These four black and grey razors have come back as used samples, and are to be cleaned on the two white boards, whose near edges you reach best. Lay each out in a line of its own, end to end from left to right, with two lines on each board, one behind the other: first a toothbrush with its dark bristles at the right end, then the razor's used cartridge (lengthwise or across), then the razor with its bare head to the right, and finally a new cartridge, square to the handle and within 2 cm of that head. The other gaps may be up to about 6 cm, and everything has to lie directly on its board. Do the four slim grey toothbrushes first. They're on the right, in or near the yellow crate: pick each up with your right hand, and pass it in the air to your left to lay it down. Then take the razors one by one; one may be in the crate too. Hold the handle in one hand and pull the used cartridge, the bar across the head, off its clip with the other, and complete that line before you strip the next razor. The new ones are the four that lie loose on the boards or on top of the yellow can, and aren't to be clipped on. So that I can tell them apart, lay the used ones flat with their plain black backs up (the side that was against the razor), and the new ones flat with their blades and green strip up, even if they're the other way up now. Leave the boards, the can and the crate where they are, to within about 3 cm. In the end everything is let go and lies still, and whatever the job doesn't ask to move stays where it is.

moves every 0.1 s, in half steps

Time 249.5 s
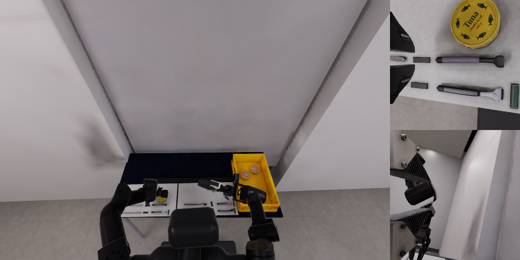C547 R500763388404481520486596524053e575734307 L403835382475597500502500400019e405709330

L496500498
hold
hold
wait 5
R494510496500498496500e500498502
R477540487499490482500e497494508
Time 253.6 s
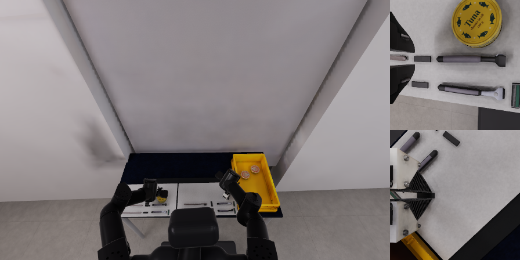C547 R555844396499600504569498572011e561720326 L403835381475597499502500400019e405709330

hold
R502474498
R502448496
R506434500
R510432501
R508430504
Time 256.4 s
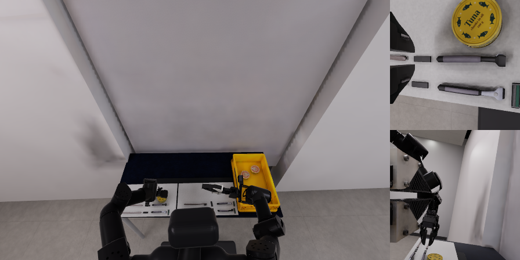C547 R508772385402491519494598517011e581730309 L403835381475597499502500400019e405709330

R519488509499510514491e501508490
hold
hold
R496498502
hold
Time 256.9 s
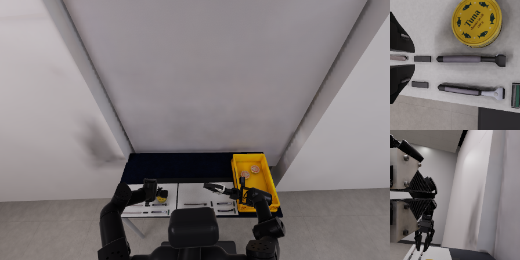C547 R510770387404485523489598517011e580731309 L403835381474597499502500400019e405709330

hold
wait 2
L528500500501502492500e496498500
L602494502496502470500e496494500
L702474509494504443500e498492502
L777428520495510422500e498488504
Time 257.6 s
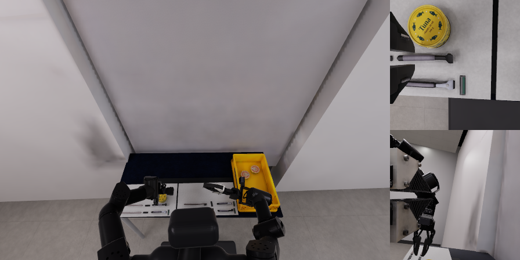C547 R510770387404485523489598517011e580731309 L431831382503600496499496400019e404707330

L815370524498516410500e496484504
L685404520501510446500e498490504
L677368521504512444500e498488504
L716300514505520424500e494488502
L655346518509516448500e498490502
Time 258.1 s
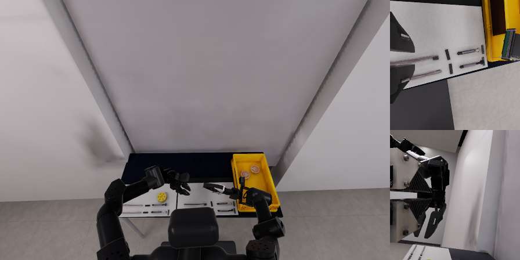C547 R510770387404485523489598517011e580731309 L486798385557581492485501401019e403704330

L608354509509514458500e496490502
L606338497507516452500e494492500
L586358503511512461500e496492502
L528444500505504486500e498496500
L504490498
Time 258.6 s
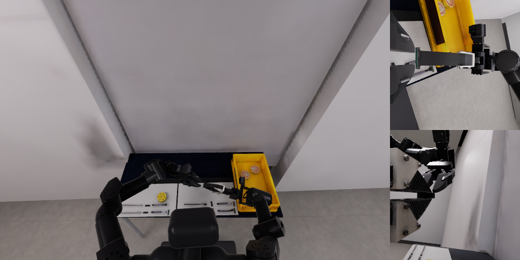C547 R510770387404485523489598517011e580731309 L506767387578562490477513403019e402702330

hold
hold
hold
L508504499500500500540
L512508499500502500540
L512510499500502500530
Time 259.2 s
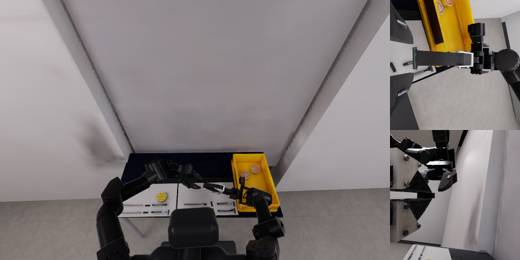C547 R510770387404485523489598517011e580731309 L507768386578562489477513404050e403703331

L510512499500500500513
L512512499
L512512497
L508510499
L506512498
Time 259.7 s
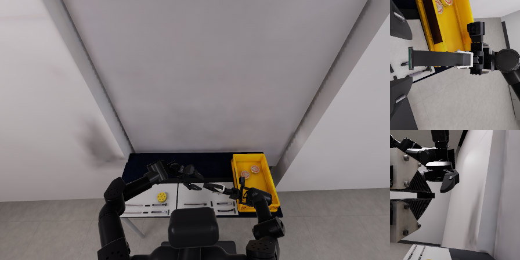C547 R510770387404485523489598517011e580731309 L510769386578562489476513404058e405704332

L508512499
L510514497
L510512499
L504508498500500500460
L500504500500500500460
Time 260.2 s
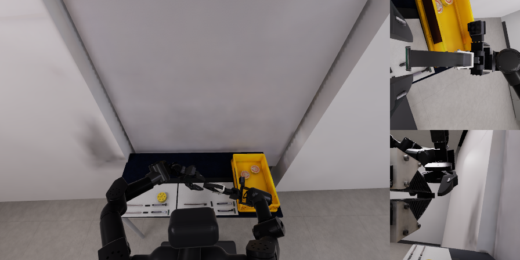C547 R510770387404485523489598517011e580731309 L512771386578562489476513404044e407705332

L500504500500500500460
L500504500500500500463
L500504500500500500463
L500504500500500500463
hold
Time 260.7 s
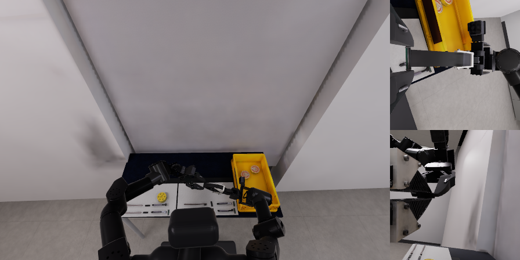C547 R510770387404485523489598517011e580731309 L512771386578561489476513404038e407705332

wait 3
R500498498500500500515
R500498500500500500516
R500498500498500500513
R502502500498500500507
R502504500
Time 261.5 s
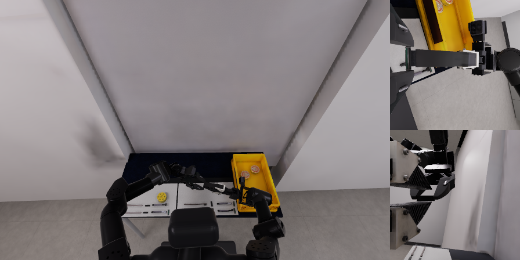C547 R510770387404485523488598516024e580731309 L512772386578562489476513404038e407705332

R500504500
hold
hold
hold
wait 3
L474516498501498510490
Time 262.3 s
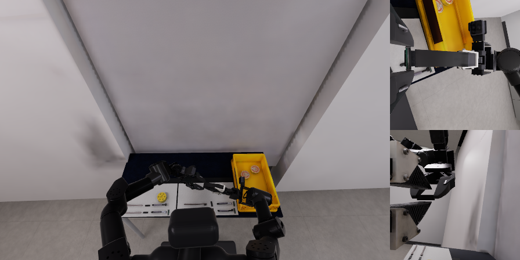C547 R510770387404485523489598516025e580731309 L511773386577563490477513404038e407705332

L448534497501496520490
L438540496500494524490
L464524496501496514490
L464524496501498514490
L450534495501496520490
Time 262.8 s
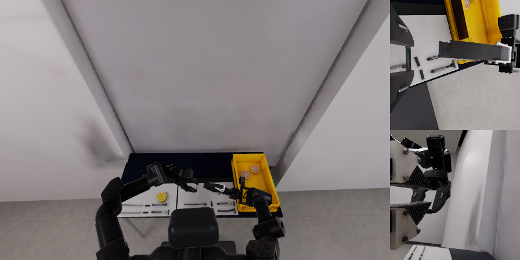C547 R510770387404485523489598516025e580731309 L498781385566575493479510403038e402702331

L438540496501496522490
L464524496501498514490
L464526496501498514490
L450534495501496518490
L436542496501494522490
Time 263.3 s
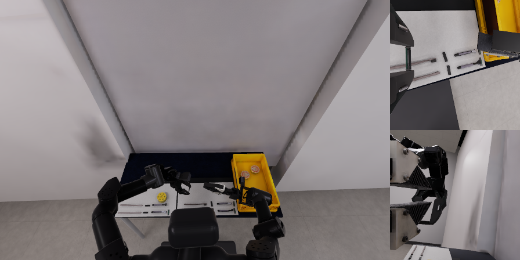C547 R510770387404485523489598516025e580731309 L485790385553585496482507402038e399699329

L462526496501498514490
L464524496499498514490
L448534497501496520490
L438540494500494524490
L462526494499498514490
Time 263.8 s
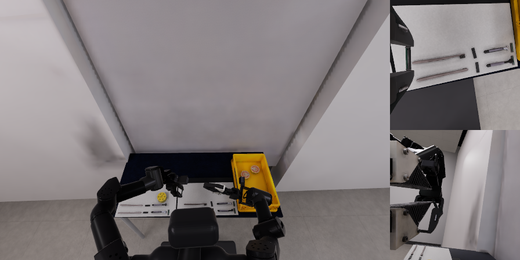C547 R510770387404485523489598516025e580731309 L473798384539592498485504401038e398698329

L464524498501498514490
L448534499501496520490
L440540494501496522490
L464526496501498514490
L462526496501496514490
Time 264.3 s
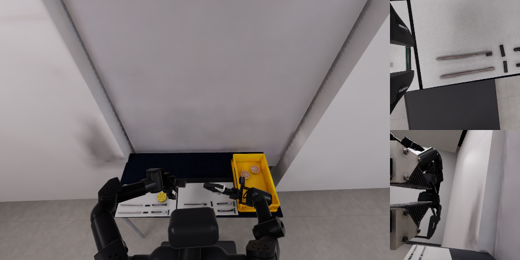C547 R510770387404485523489598516025e580731309 L461805383524597500488503401038e398698329

L452536497501496520490
L440544494498496524490
L464528496499498514490
L466536496501496516490
L460550497501494522490
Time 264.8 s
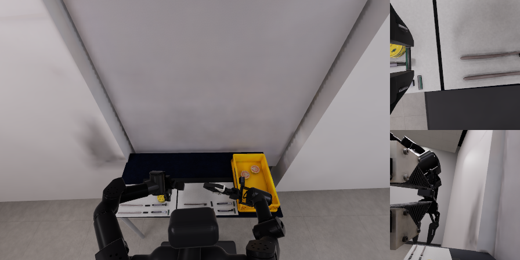C547 R510770387404485523489598516025e580731309 L449814383508600501492501400038e402701331

L458558493498494524490
L468564496500494524490
L478570497500494524490
L484574495498496524490
L486574499500494524490
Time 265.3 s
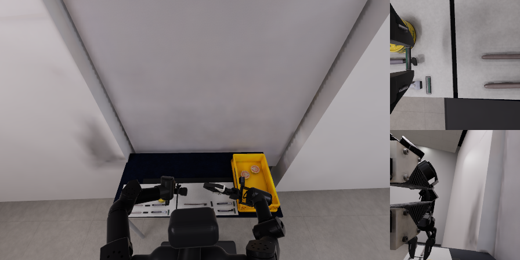C547 R510770387404485523489598516025e580731309 L443831383486599501497500400038e417711333

L490576497500494524490
L494572496501494522490
L492556497499496512490
L492544499
L490522501500498504514
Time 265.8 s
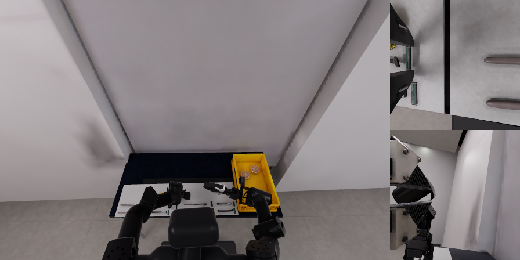C547 R510770387404485523489598516025e580731309 L443845383475597500500500400038e434723330

L498508496500500502512
L502502500500502500510
hold
hold
hold
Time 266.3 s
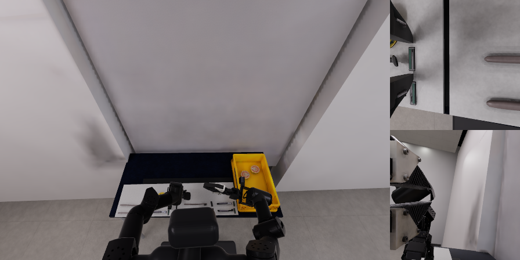C547 R510770387404485523489598516025e580731309 L442846382474597500500500400048e435723330

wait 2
L510460501
L520422499
L520440507
L514480505e488494501
Le494508496
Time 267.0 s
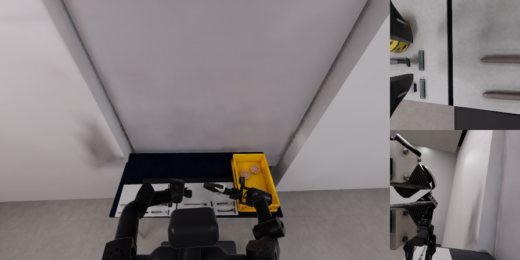C547 R510770387404485523489598516025e580731309 L445836383474597501499500400048e430717333

L500502494
L502500496
hold
hold
hold
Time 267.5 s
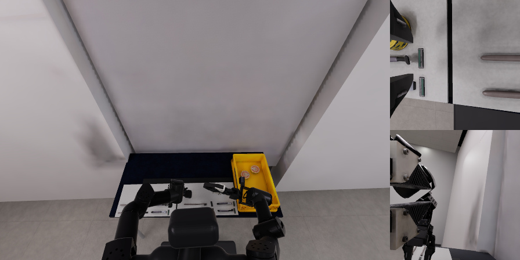C547 R510770387404485523489598516025e580731309 L445836382474597500500500400048e429717333

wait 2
L494498500e494500500
L474492496498500500500e474494498
L448480491494498500500e446488497
L429464489492498497500e418478493
L419448487490500495500e399470486
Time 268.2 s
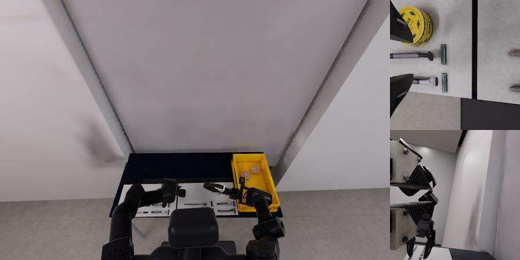C547 R510770387404485523489598516025e580731309 L432831380475597495500495400048e416714331

L413432484492502496500e387462473
L409416482496500494500e382456460
L411402478498500494500e381450446
L413392478e388450435
L419388477504502498500e401450426
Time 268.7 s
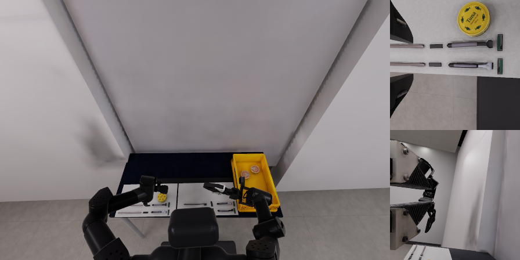C547 R510770387404485523489598516025e580731309 L406807375476597493501493400048e387703318

L425388475508502499500e411452420
L438394472508502501500e427458421
L449408475508502503500e446466432
L467432480506502502500e463474448
L483460487e480484469
